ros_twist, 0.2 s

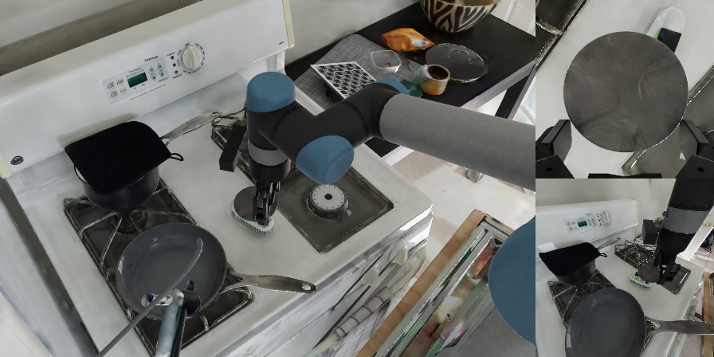R 455 150 124, 1 0 -100, 63 -78 1, 77. Camera -31 521 921, 52 -39 -76, -60 -80 1

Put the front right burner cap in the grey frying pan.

twist: {linear: {x: 0.019, y: 0.276, z: 0.003}, angular: {x: 0.03, y: 0.01, z: 0.46}}
gripper: {position: 0.067}
